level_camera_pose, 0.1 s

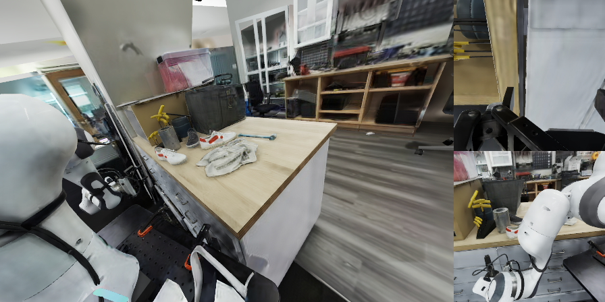R -679 456 804, 43 4 90, -3 100 -3, 87. Camera 379, -11 47 88, 98 22 0
R330614451543504590497600497087

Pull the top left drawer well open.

R332615453541504591496600497087
